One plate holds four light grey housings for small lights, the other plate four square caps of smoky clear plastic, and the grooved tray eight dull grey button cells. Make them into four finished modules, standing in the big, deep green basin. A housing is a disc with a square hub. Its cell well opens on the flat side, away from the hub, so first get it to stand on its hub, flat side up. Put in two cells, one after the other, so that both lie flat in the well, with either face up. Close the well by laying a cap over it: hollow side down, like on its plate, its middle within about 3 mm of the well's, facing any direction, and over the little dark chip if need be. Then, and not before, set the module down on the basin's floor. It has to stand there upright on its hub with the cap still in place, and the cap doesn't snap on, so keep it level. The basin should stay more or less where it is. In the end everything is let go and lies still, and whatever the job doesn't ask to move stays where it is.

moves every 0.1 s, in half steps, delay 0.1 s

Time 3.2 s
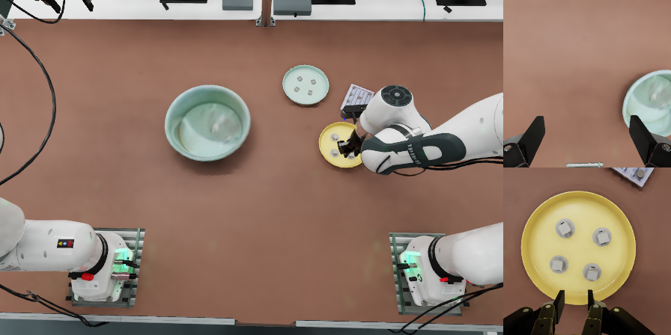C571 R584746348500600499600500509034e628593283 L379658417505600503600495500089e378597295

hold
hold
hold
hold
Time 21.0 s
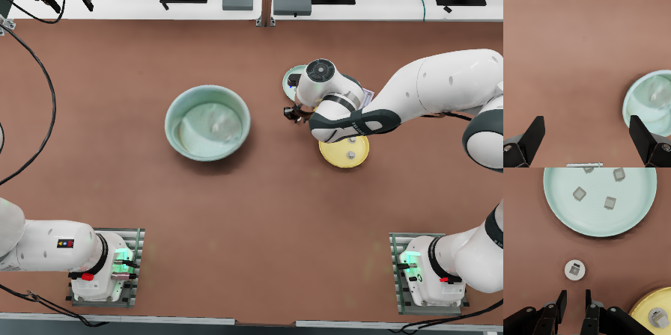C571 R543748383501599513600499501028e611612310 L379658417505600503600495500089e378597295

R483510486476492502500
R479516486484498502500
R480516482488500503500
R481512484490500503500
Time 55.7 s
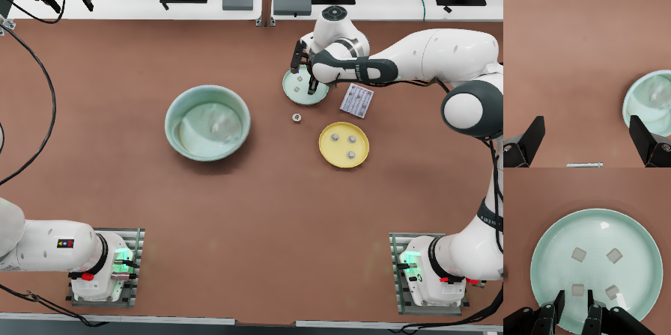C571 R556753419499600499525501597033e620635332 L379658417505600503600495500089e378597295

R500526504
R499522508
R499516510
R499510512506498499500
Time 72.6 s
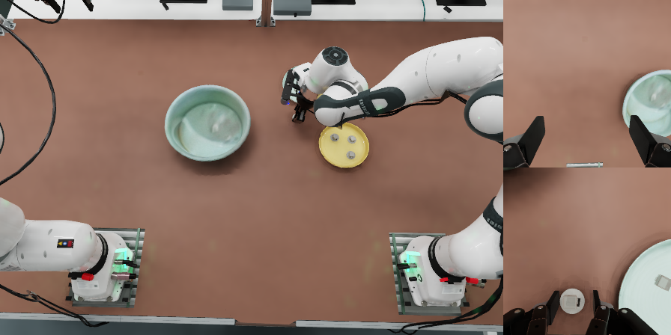C571 R540757392480598506524499597047e623623326 L379658417505600503600495500089e378597295

R499498488508498543500
R497502490505498531500
R495508491502498520500
R488512495499500512500
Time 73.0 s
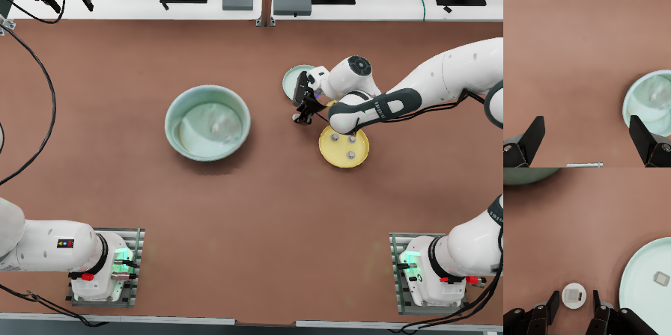C571 R542756391465593510523499597047e632622327 L379658417505600503600495500089e378597295

R482512498499500510500
R482512500499500508500
R484512500499500508500
R486512501499500508500
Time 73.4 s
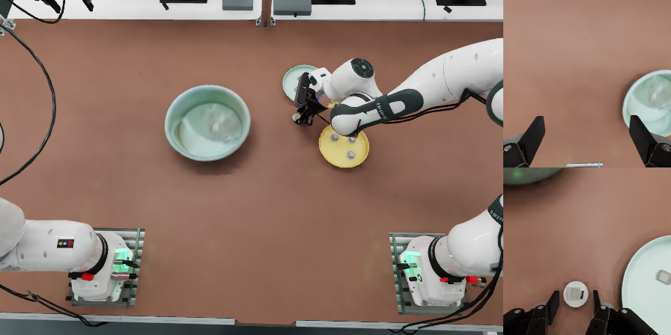C571 R542757391463593510523499597047e633623328 L379658417505600503600495500089e378597295

R486510503499500508500
R486510503499500508500
R486510503499500508500
R486510503499500508500
R486508503499500508500
R486508503499500508500
R488508503499500508500
R488508503499500508500
R488508503499500508500
R488508503499500508500
R488508503499500508500
R488508501
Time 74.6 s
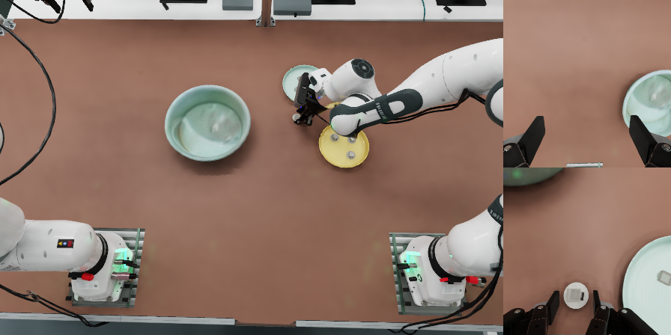C571 R541757391462592509523500597047e633623328 L379658417505600503600495500089e378597295

R492508501
R494504501
R496500504
R498498504
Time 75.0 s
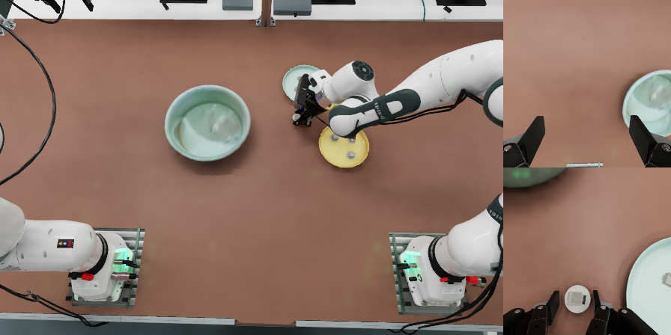C571 R540758390460591509523500597047e633625329 L379658417505600503600495500089e378597295

R497496506
R497496506
R499498506
R499498506
R499498506
R499498506
R499498506
R500498504
R498498504
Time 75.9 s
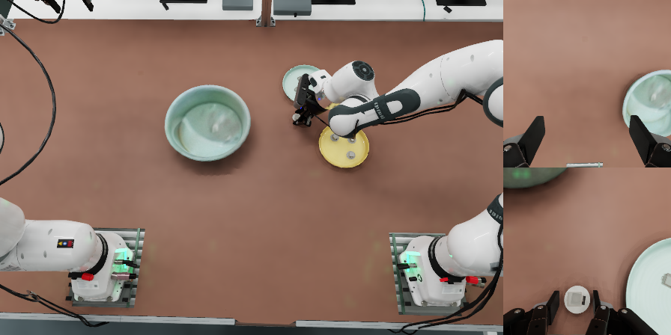C571 R540758391460591509523500597047e633625329 L379658417505600503600495500089e378597295

hold
hold
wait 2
R500500500500498498473
R500502500500498498473
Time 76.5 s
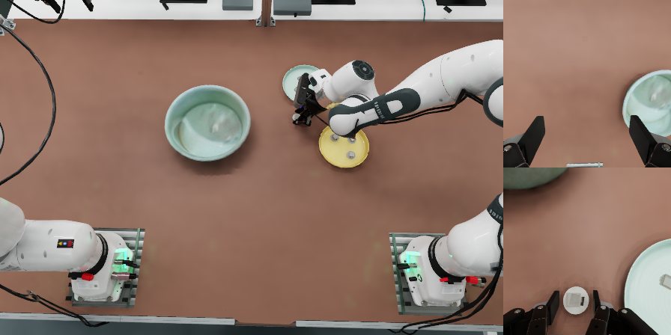C571 R540758391460591509523500597047e633625329 L379658417505600503600495500089e378597295

R500502500500500498473
R500502498498500498488
R500502498498500498489
R500502498498500498489
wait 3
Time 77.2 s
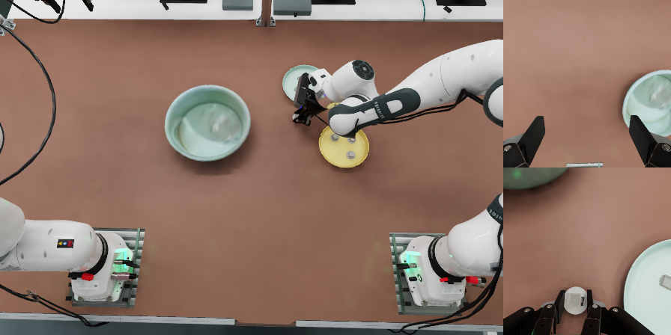C571 R540758391460591509523500597032e633625329 L379658417505600503600495500089e378597295

hold
R500480500500502500490
R500458500500504500490
R488414499500508500490
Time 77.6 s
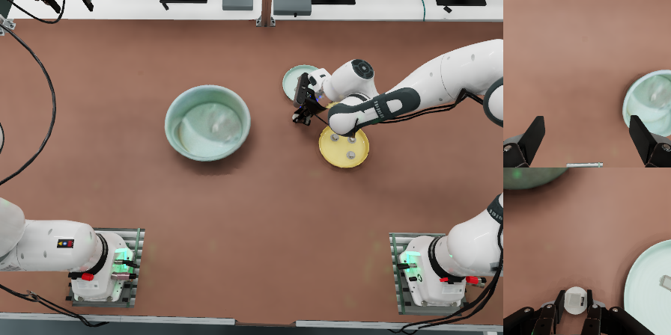C571 R539757391460591509523501597032e633624329 L379658417505600503600495500089e378597295

R484374498500510498490
R454354495502514496490
R429348491503516494490
R393376487503518492490
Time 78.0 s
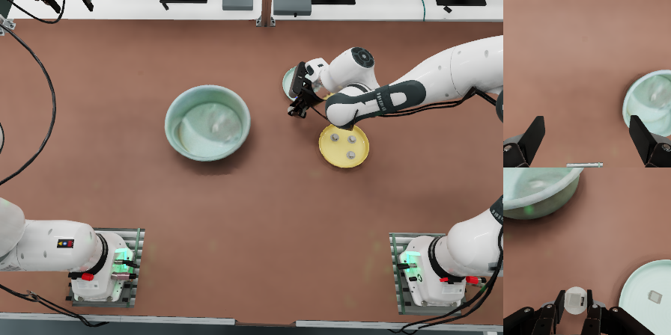C571 R532743392458590509526502596032e632619325 L379658417505600503600495500089e378597295

R365406487503520494490
R344442491503520494490
R337468498502520496490
R334492508502520496490
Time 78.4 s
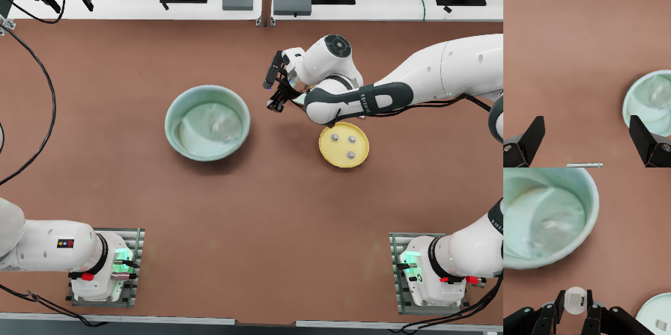C571 R511728387460591512534502594032e620615318 L379658417505600503600495500089e378597295

R331508518504522498490
R329530525504520498490
R326546529504520498490
R336572530506520499490
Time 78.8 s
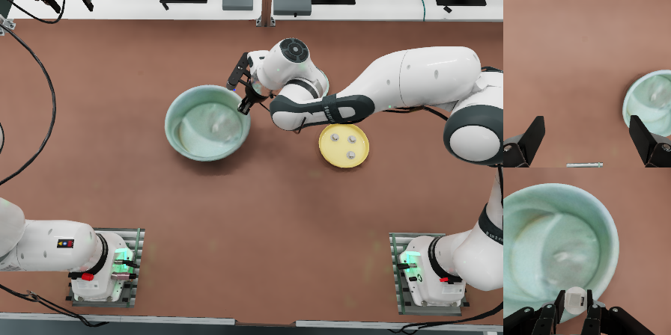C571 R486727384462591514542503591032e604624317 L379658417505600503600495500089e378597295

R346590533508520499490
R382604535508518499490
R414608538508518499490
R450590541510516499490
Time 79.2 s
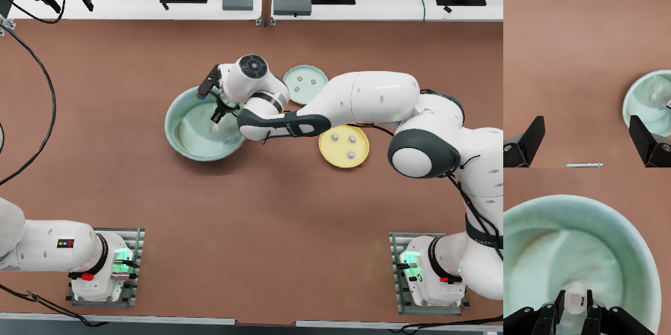C571 R466740383464592515548504587032e587642317 L379658417505600503600495500089e378597295

R472568541510514499490
R486540539510510499490
R491522533510508499490
R493510527512506499490
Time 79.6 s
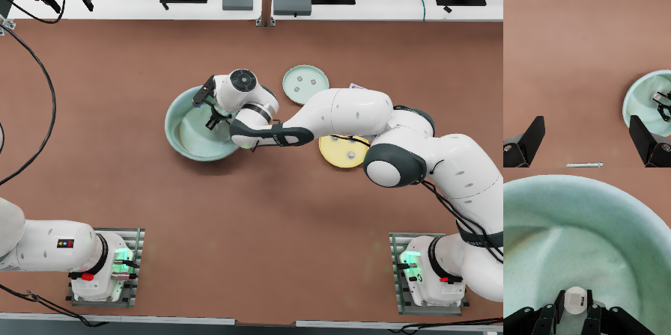C571 R461754385465592517552505585032e581656316 L379658417505600503600495500089e378597295

R496510524510506499490
R496508520510504499490
R494508520510504499490
R494504520510504499490
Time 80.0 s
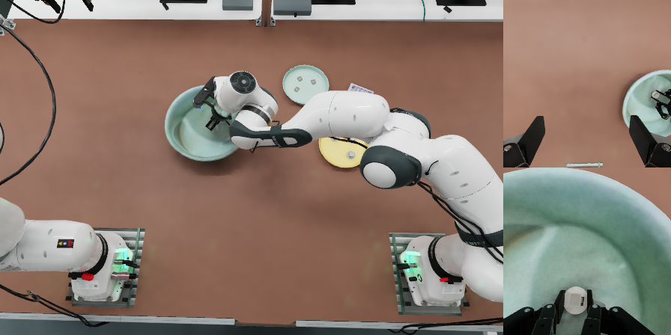C571 R461756385465592517553505585032e581659316 L379658417505600503600495500089e378597295

R494502520512504499490
R496502518512502499490
R496504518510502499490
R498504518510502499490
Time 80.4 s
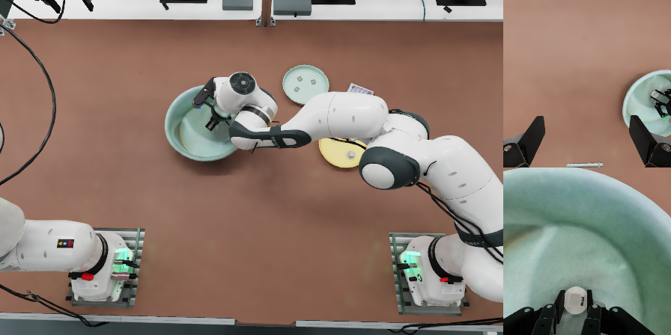C571 R461757386465592517553504585032e580660316 L379658417505600503600495500089e378597295

R498504518510504499490
R498504516510504499490
R498504516510502499490
R498504516510502499490
R498504516510502499490
R498504516510502499490
R498504516510502499490
R498504516508504499490
R499504512506502499490
R499504510
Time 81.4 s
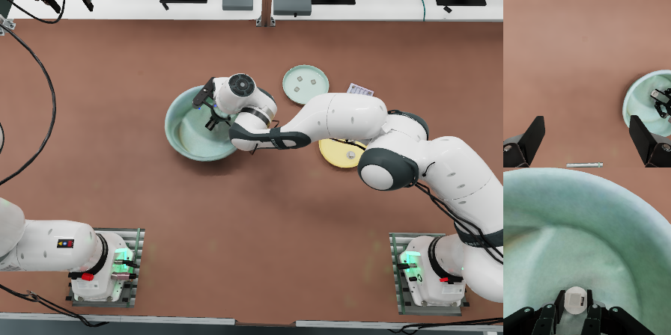C571 R461757387466592520554502584032e580660316 L379658417505600503600495500089e378597295

R501504508
R501504508
R501504506
R501504506
R501504506
R501504506
R501504506
R501504506
R501504506
R501504506
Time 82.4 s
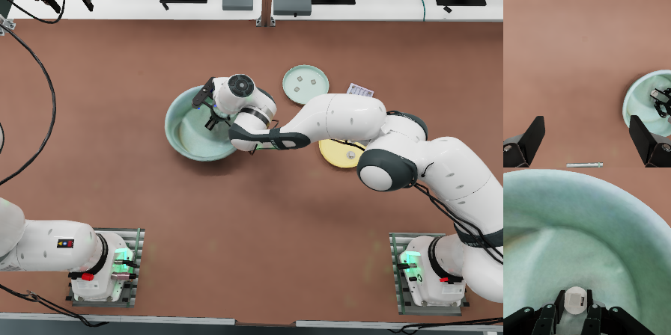C571 R460757387466592521554501584032e580661316 L379658417505600503600495500089e378597295

R502504504
R504504502
R504504502
R504504500
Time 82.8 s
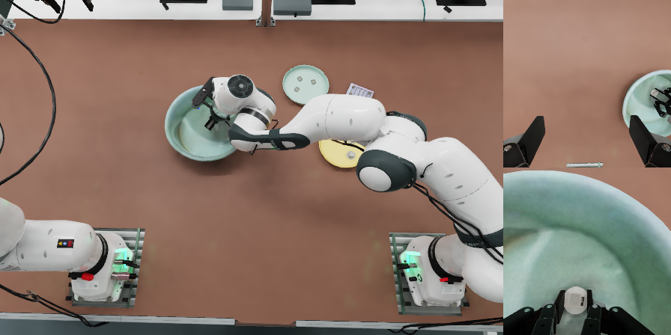C571 R460757388466591522554500584032e580661316 L379658417505600503600495500089e378597295

R504504500500502500519
R504504500500502500519
R504504500500500500519
R502500500500500500510
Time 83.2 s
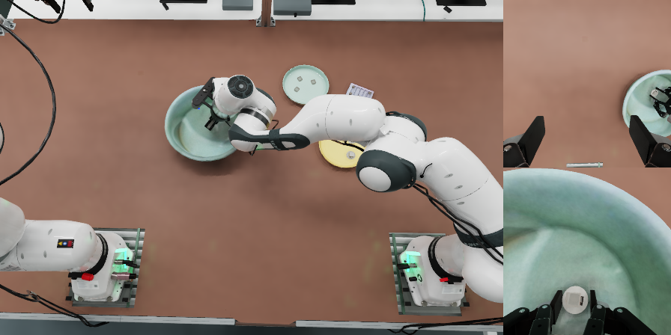C571 R461758388466592522554500584045e579661316 L379658417505600503600495500089e378597295

R498492500
R498490500
R498490500
R498490500
R498490500
R498490500
R498490500
R498470500
R498450500
R506410497496510496500
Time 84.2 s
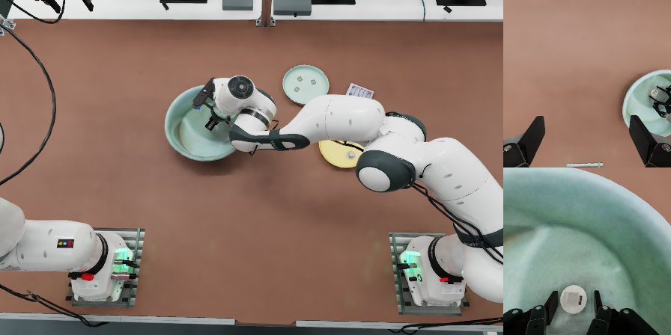C571 R461758388466591522554500584050e580661315 L379658417505600503600495500089e378597295

R517378494491522489500
R558358484484534482500
R591348475480542478500
R636370467474550475484
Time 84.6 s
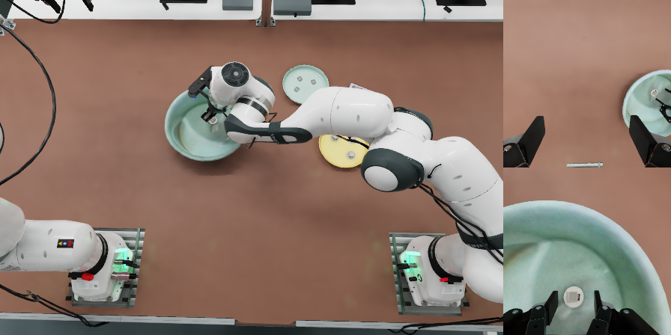C571 R462743390472593523564500577050e581653314 L379658417505600503600495500089e378597295

R671398459471556473484
R698432451464562474484
R712456447460566476500
R719474443456570480500
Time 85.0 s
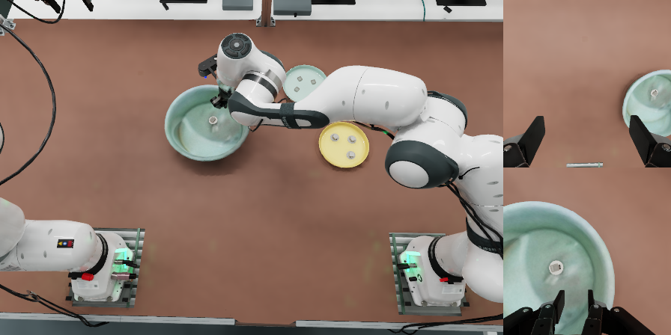C571 R481726388489598518583499556034e587635312 L379658417505600503600495500089e378597295

R717482439452572481500
R713488437449574487500
R707490434449576491500
R703494434448576497500
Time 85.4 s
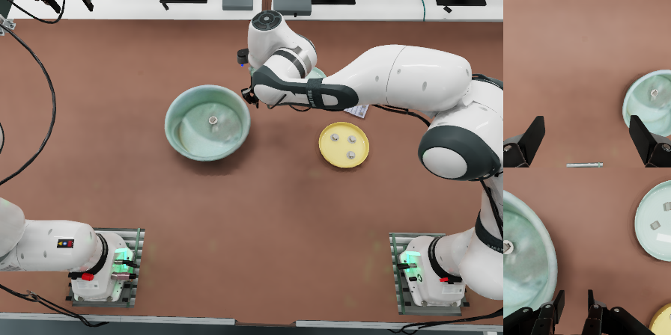C571 R510724384501600498598500521034e598622312 L379658417505600503600495500089e378597295

R700498431448578501500
R696506429449578505500
R694512429451578509500
R686526428454574514500
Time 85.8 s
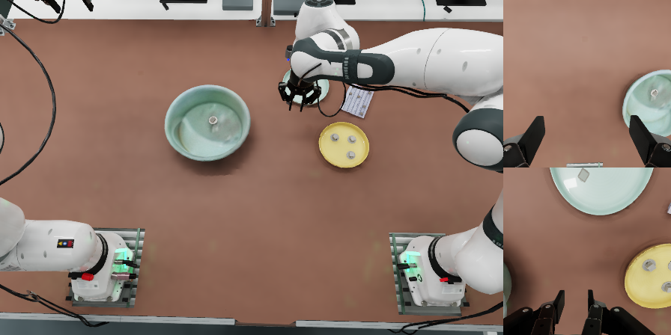C571 R539726380495596474598500481034e611614312 L379658417505600503600495500089e378597295

R678538429456574518500
R653558435462570522500
R630576442467566525500
R591584451473558526500
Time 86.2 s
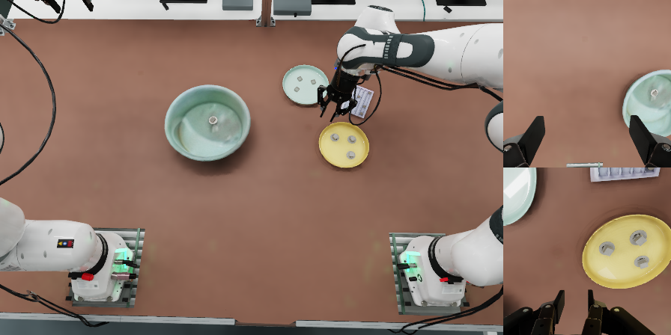C571 R565734375476588458584498446034e623609312 L379658417505600503600495500089e378597295

R558586458477554526500
R523572468482548524500
R504562478486542525500
R493538485492528519500
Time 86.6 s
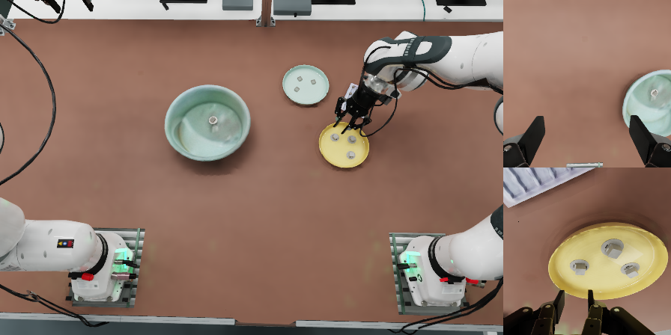C571 R576746371455579458566497425034e629610315 L379658417505600503600495500089e378597295

R491516489497514514500
R491500491501506510500
R487492491503504508500
R487490493503504508500
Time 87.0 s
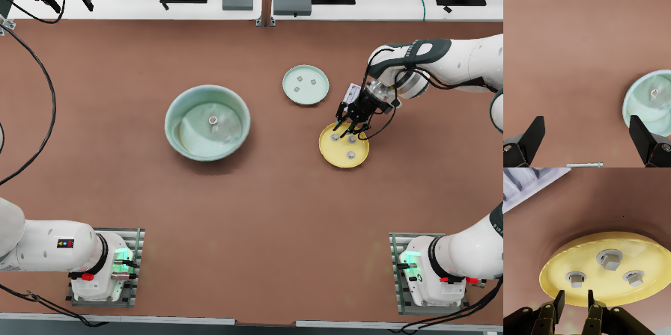C571 R576751370449576459560497420034e631613318 L379658417505600503600495500089e378597295

R489490491503502508500
R491490491503502508500
R491490491503502508500
R493490491503502508500
R491490491503502508500
R491490491503502508500
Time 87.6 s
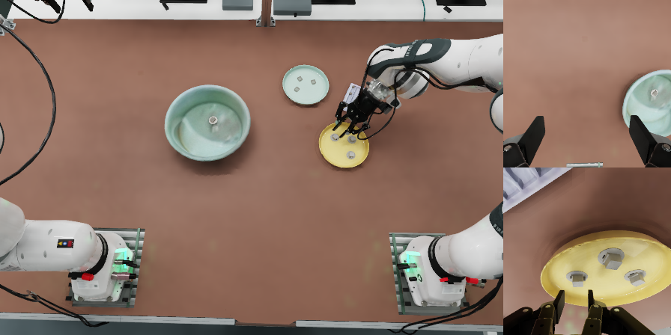C571 R576751371449576459560497420034e631613318 L379658417505600503600495500089e378597295

R495492489501502506500
R499492490
R503492490
R503492494
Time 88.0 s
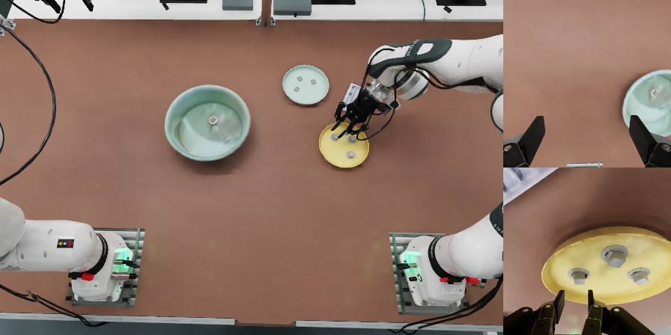C571 R575751370446574460559499419034e631612318 L379658417505600503600495500089e378597295

R503492494
R503492494
R503492494
R503492494
R503492494
R500494496
R500496496
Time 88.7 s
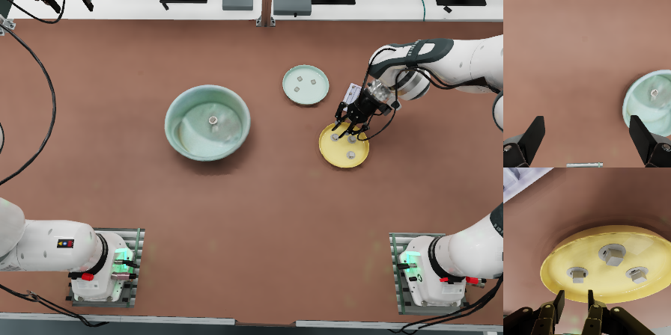C571 R575750370446574460559500419034e631612318 L379658417505600503600495500089e378597295

hold
hold
hold
hold
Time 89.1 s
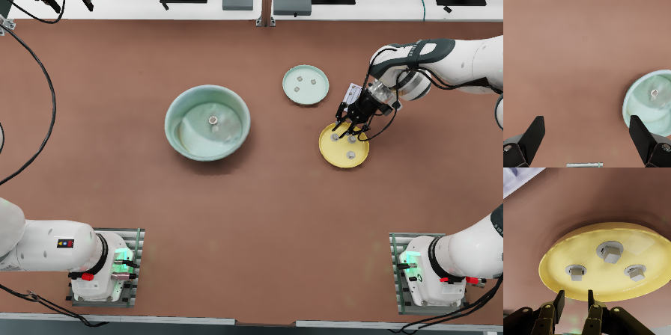C571 R575749369446574460559500419034e631611317 L379658417505600503600495500089e378597295

hold
R500512502
R502522502
R500530502
R500536502
R498536504
R498534504
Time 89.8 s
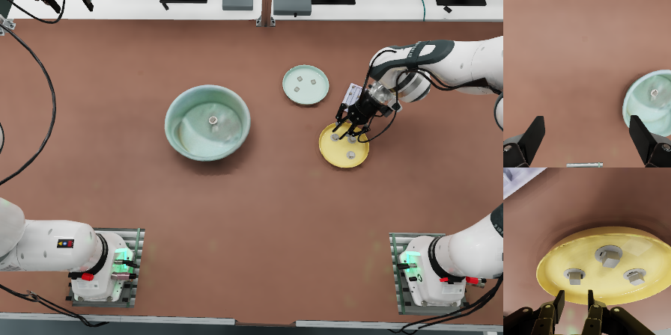C571 R576751369446575461559500419034e631612317 L379658417505600503600495500089e378597295

R495528506
R495524508
R495518510
R495516510
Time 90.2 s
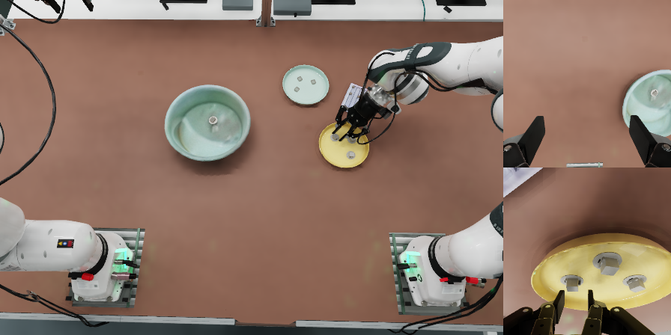C571 R576753368446575461559500419034e631613318 L379658417505600503600495500089e378597295

R495514510
R493514509
R495514510
R495514510
R495514510
R495514510
R495512510
R495508508
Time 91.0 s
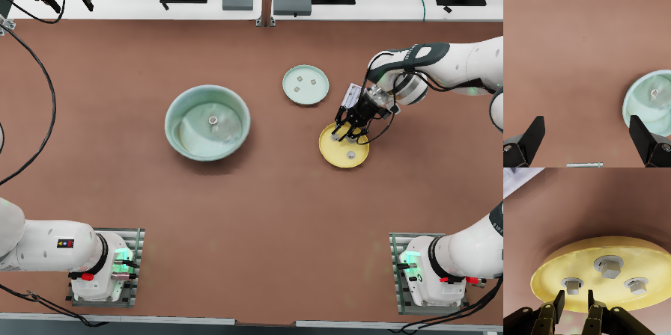C571 R576755369446574461559500419034e631614319 L379658417505600503600495500089e378597295

R495502506
hold
R500494500
R500494496
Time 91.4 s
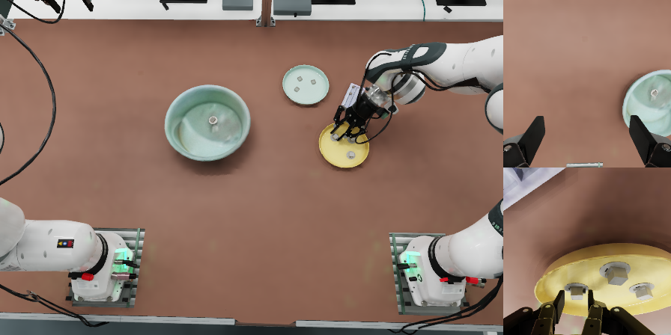C571 R575756370446574461559500419034e631615321 L379658417505600503600495500089e378597295

R502494496
R502494496
R502494496
R502494496
R502494496
R502494496
R502494496
R503494494
R503494494
R503494494
R503494494
R503494494
R503492494
R503492494
R503494494
R503494494
R503496494
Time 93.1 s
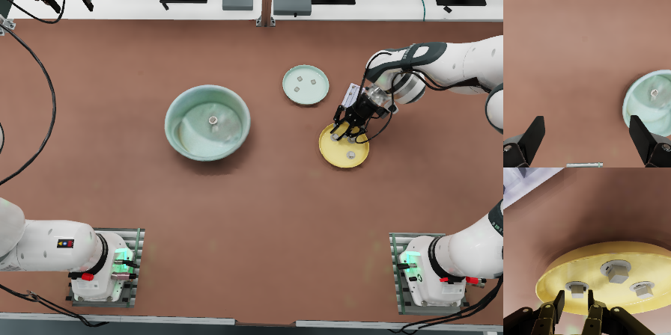C571 R575756370446574460559500419034e631615321 L379658417505600503600495500089e378597295

R503496494
R503496494
R503496494
R503496494
R503496494
R503498494
R502498496
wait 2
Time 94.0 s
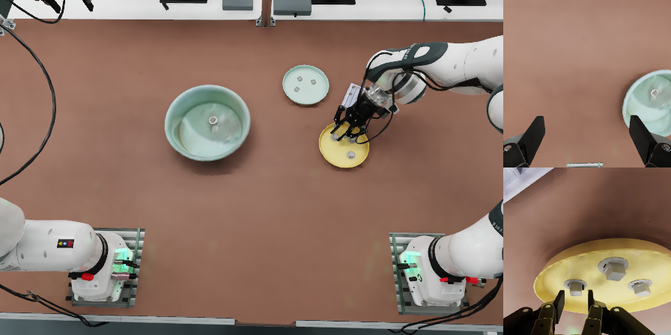C571 R575755369446574460559500419034e631614320 L379658417505600503600495500089e378597295

hold
hold
R502502500500502498471
R502502500500502498471
R502502502500502498472
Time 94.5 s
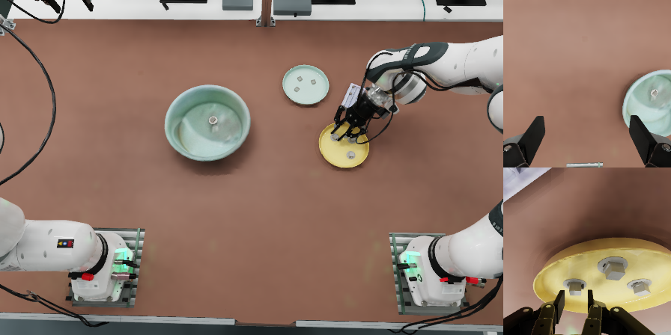C571 R575755369446574460559500419026e631614320 L379658417505600503600495500089e378597295

R502502502500502498487
R502502502500502498491
R502502502500502498491
R502502504500502498491
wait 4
R500494502
R500484502
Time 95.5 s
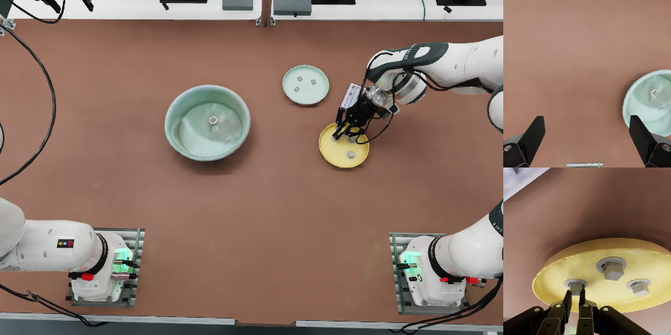C571 R575755369446574460559500419015e631614320 L379658417505600503600495500089e378597295

R500470502507496491490
R500458500514492483490
R494446499521486474490
R488436501526482464490
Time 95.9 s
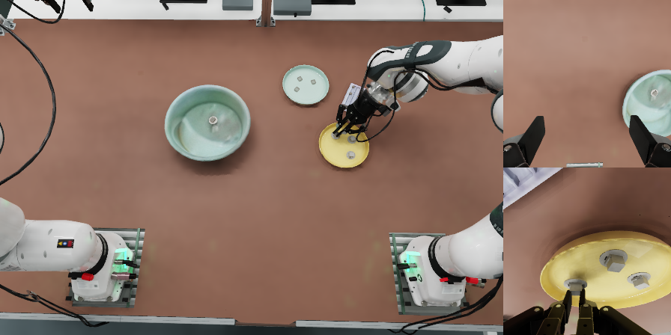C571 R575751370448577462559500419015e630611317 L379658417505600503600495500089e378597295

R469436507532480459490
R452440515537478455490
R435456524543478454490
R427472531545476452490
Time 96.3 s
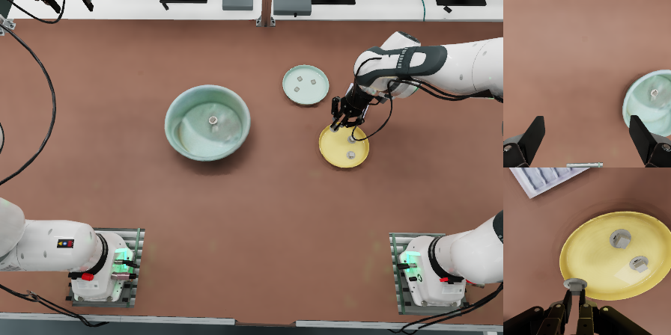C571 R570741372467590471566500425015e625604307 L379658417505600503600495500089e378597295

R420490538549474453490
R417500544549474453490
R412508554553474455490
R410512561555474455490
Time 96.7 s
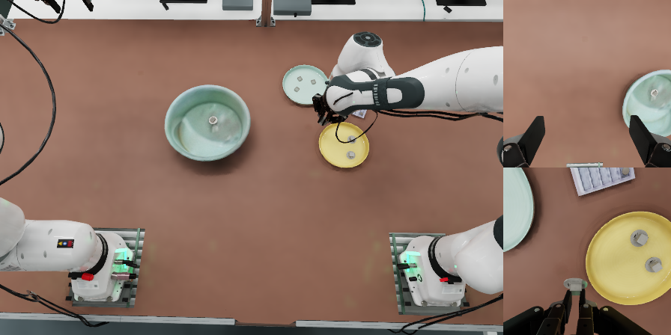C571 R558737375494600493575500433015e617603300 L379658417505600503600495500089e378597295

R409524565556474457490
R411536566556472457490
R417548564556472459490
R424554561556474461490
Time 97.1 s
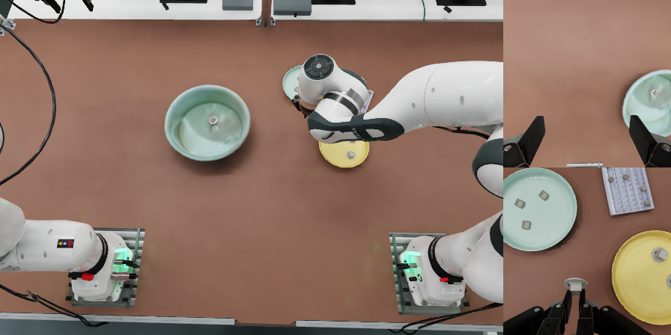C571 R547737381514597521582501443015e607606297 L379658417505600503600495500089e378597295

R436556556556474465490
R447558553555474467490
R459554546553476471490
R466550541551478475490
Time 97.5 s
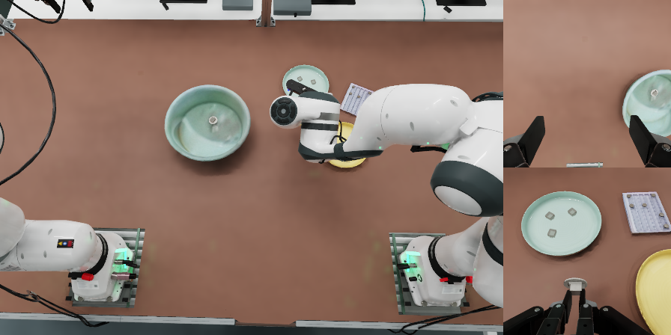C571 R540744385526584548588500453015e593613294 L379658417505600503600495500089e378597295

R472540535546480478490
R477532532542480480490
R479532528530484485490
R481532526519490488490
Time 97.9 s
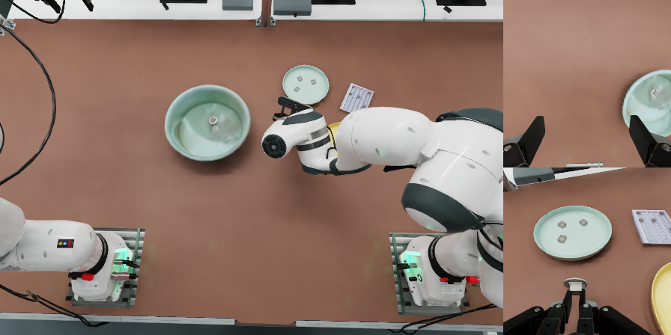C571 R538750386528570566591501460015e584619290 L379658417505600503600495500089e378597295

R483532526513492491490
R485532527511494493490
R485530527511494495490
R484530523509494495490
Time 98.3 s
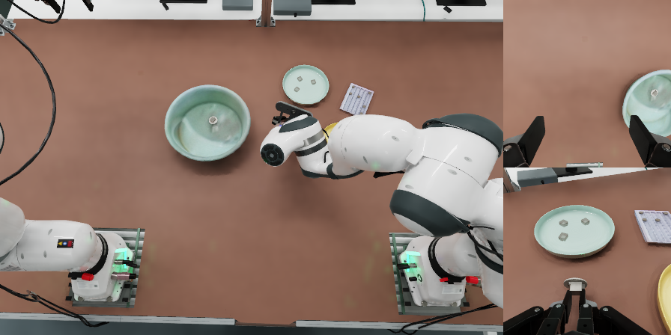C571 R538753387529567568592500460015e580623289 L379658417505600503600495500089e378597295

R484526523509492495490
R482524520507492495490
R482520520507492495490
R482518518506492497490
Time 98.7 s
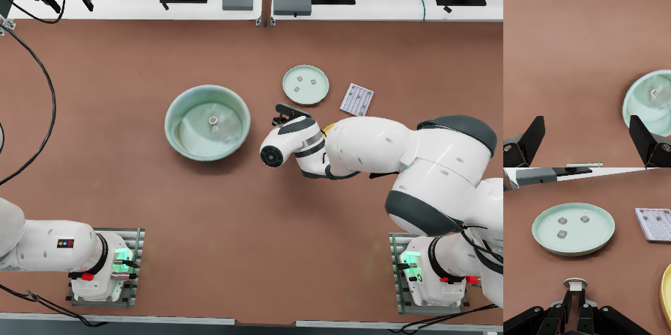C571 R538756387530567568592500460015e579624289 L379658417505600503600495500089e378597295

R482516518506492497490
R484516519506494497490
R482514518506492497490
R482514518506492497490
R482514518506492497490
R484514519506492497490
R484514519506492497490
